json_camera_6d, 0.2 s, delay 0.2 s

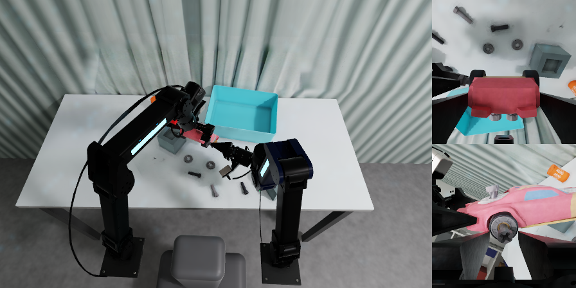R -4 5 934, -91 -37 21, 17 14 98, 38. L -84 -41 899, 10 30 95, -91 -36 20, 93. Camera 1003, 2 -54 -84
{"right": {"position": [-0.004, 0.005, 0.934], "rotation": [0.389, -0.919, 0.069, 0.168, 0.144, 0.975], "gripper": 0.038}, "left": {"position": [-0.084, -0.041, 0.899], "rotation": [-0.404, 0.884, -0.235, -0.910, -0.362, 0.204], "gripper": 0.093}}

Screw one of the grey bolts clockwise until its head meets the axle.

{"right": {"position": [-0.004, 0.005, 0.934], "rotation": [0.389, -0.918, 0.069, 0.169, 0.145, 0.975], "gripper": 0.000}, "left": {"position": [-0.084, -0.042, 0.899], "rotation": [-0.404, 0.884, -0.235, -0.910, -0.362, 0.204], "gripper": 0.053}}
